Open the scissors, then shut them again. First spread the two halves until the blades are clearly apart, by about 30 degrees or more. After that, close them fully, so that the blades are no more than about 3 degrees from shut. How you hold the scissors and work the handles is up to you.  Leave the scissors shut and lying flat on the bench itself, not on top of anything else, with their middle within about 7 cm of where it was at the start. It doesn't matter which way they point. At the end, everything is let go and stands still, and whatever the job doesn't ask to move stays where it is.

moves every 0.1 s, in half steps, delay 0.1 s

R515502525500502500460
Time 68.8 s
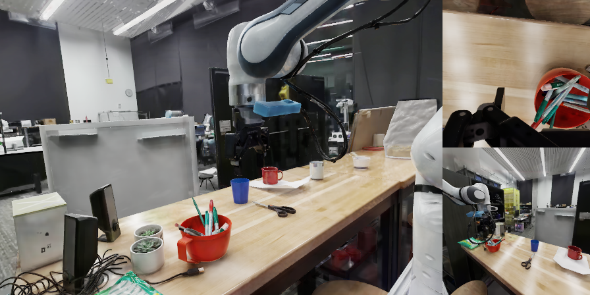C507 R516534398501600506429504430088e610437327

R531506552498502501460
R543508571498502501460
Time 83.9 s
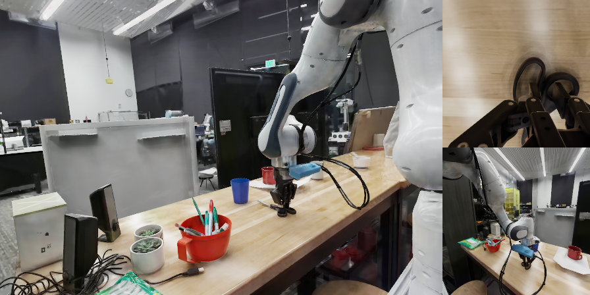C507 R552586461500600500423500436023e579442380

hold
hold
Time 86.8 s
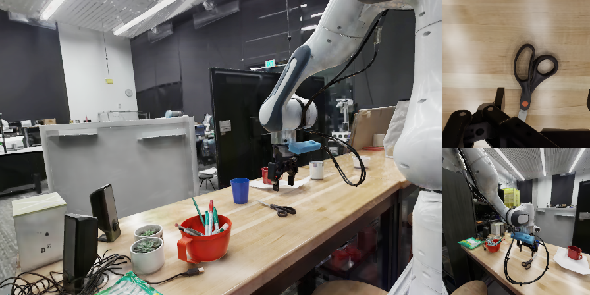C507 R552566461500600500423500436088e586437367

hold
hold
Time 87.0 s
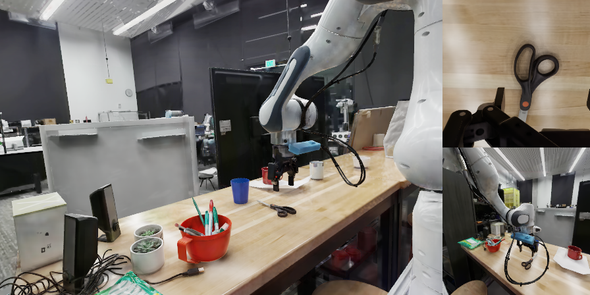C507 R552567461500600500423500436088e586437368

hold
hold
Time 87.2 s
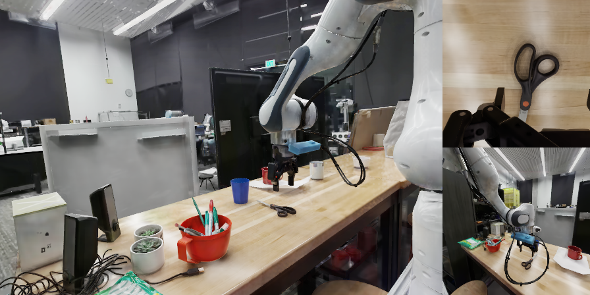C507 R552567461500600500423500436088e586437368

hold
hold
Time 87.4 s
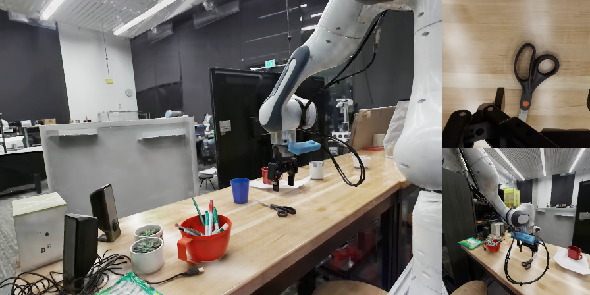C507 R552567461500600500423500436088e586437368

hold
hold
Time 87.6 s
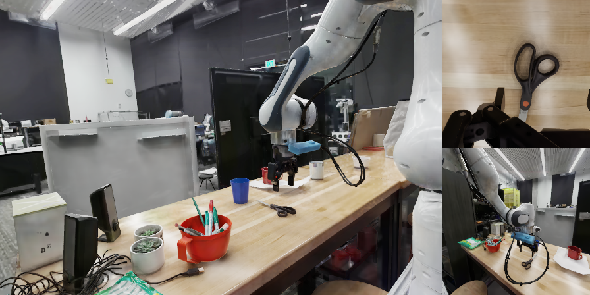C507 R552567461500600500423500436088e586437368

hold
hold
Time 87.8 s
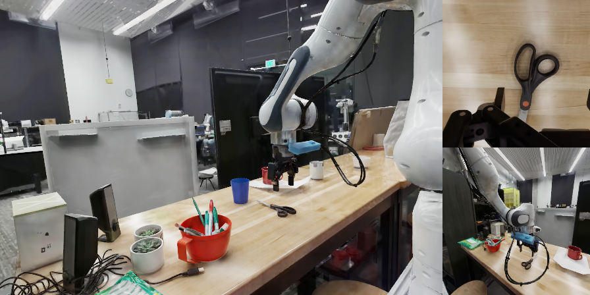C507 R552567461500600500423500436088e586437368

hold
hold
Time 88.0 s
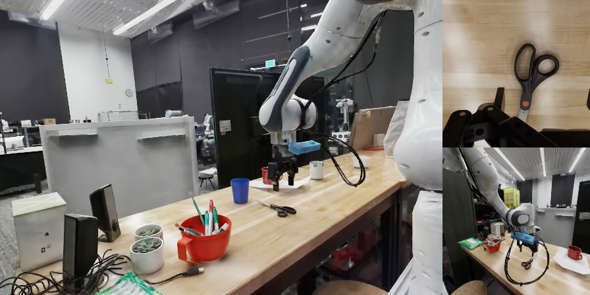C507 R552567461500600500423500436088e586437368

hold
hold
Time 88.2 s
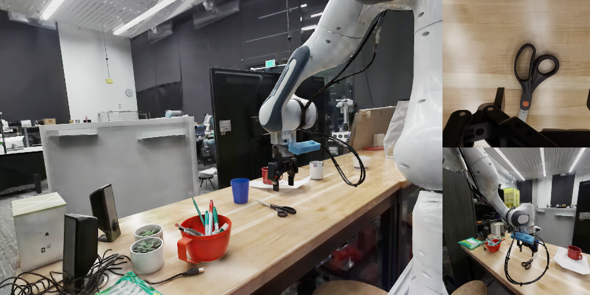C507 R552567461500600500423500436088e586437368

done
